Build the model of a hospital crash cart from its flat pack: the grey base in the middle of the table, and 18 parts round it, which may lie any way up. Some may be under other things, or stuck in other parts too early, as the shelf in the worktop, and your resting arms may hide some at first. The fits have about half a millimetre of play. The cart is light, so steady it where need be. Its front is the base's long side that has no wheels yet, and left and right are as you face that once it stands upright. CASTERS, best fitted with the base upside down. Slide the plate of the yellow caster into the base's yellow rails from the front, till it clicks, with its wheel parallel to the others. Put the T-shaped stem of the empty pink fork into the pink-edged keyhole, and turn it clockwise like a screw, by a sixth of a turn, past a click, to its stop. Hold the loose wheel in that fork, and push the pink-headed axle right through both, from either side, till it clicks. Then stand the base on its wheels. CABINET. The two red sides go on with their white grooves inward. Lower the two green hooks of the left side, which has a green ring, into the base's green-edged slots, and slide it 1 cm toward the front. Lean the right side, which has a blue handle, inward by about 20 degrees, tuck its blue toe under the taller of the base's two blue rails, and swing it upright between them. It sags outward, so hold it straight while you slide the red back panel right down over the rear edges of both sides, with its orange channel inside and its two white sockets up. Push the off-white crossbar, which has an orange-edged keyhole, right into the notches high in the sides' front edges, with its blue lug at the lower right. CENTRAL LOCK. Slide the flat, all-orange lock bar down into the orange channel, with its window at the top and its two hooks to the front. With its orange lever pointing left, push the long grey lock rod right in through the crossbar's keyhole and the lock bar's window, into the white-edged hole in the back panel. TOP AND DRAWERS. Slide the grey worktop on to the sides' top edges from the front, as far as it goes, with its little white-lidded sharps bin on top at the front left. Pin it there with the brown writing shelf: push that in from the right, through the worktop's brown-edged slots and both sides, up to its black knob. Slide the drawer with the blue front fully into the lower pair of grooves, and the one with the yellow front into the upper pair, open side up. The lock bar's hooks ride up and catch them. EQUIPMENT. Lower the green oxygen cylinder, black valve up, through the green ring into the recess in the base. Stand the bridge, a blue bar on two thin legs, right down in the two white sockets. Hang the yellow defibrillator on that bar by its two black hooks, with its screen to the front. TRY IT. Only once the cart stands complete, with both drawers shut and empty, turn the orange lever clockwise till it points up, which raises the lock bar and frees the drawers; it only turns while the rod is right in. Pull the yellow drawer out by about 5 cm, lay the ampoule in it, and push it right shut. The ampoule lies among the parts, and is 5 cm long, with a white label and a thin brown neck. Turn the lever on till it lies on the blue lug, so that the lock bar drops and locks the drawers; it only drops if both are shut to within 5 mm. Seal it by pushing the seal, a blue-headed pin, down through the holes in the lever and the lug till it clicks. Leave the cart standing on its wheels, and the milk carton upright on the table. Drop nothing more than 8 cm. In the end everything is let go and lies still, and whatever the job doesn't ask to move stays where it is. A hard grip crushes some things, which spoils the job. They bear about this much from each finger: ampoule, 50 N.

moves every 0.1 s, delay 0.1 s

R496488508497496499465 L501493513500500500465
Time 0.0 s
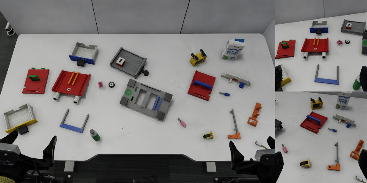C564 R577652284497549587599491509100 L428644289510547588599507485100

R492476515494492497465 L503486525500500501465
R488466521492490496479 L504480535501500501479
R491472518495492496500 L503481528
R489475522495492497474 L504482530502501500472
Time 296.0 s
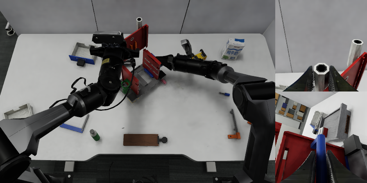C564 R517681374411524538538587533013 L483634366508525596600498492018

L501507496
L498508497
L495508498
L495507500
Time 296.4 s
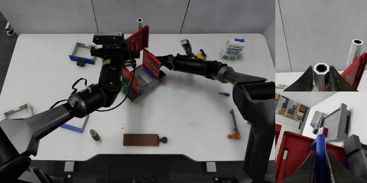C564 R517681374411524538538587533013 L483634366508525596600498492018

L495505502
L498505504
L501505504
L503506502
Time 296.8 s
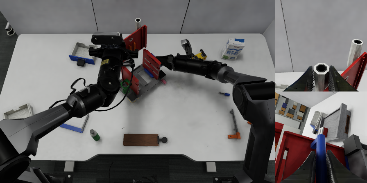C564 R517681374411524538538587533013 L482634367507525597600498493018

L505507500
L506508499
L506510499
L506511498
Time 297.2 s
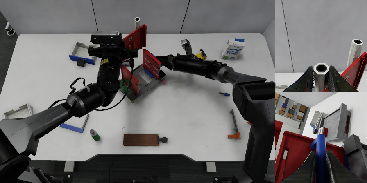C564 R517681374411524538538587533013 L482634367507525597600498494018

L505511498
L505512498
L504512499498501503490
L503512499498501503490
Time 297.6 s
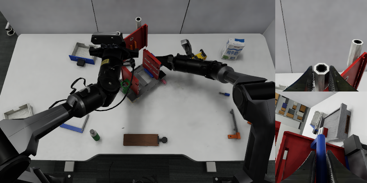C564 R517681374411524538538587533013 L482634366508524597600497493018

L503512499498501503490
L503512499498501503490
L503511499
L502507499
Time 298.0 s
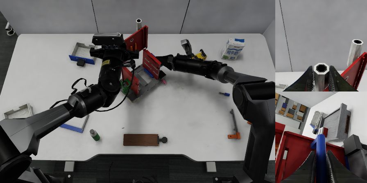C564 R517681374411524538538587533013 L483636366508526596600498493018

L501503500
hold
hold
L500503500
L499506500
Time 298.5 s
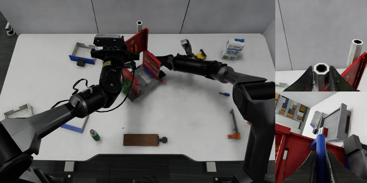C564 R517681374411524538538587533013 L483637366508526596600499492018

L499508500
L499509500
L498510501
L498511501
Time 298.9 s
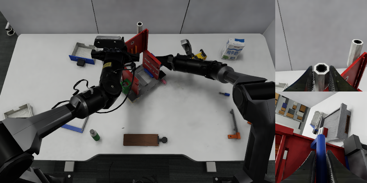C564 R517681374411524538538587533013 L483638366508525596600500492018

L498512501
L498511500
L498511500
L498511501
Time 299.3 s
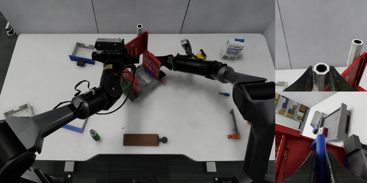C564 R517681374411524538538587533013 L483641366508525596600500491018

L499513501
L499512501
L498511500
L498510500
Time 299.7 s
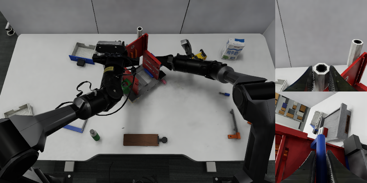C564 R516681374411524538538587533013 L483644366508526596600500491018

L498511500
L499511500
L499511501
L498511500
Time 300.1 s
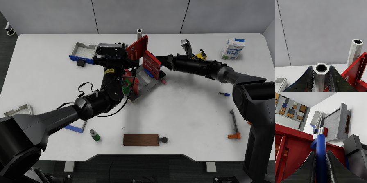C564 R516681374411524538538587533013 L483647366508526596600500491018

L498511500
L498510500
L499511500
L499511501
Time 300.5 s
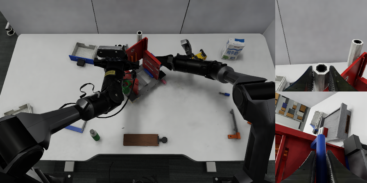C564 R516681374411524538538587533013 L483649366508526596600500491018

L498511500
L498510500
L498509500
L499510500
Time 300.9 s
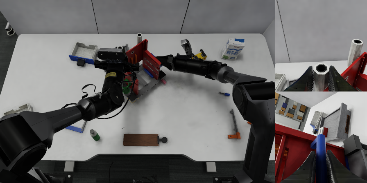C564 R516681374411524538538587533013 L483652366508526596600500491018

L499511500
L499510500
L498510500
L499510500
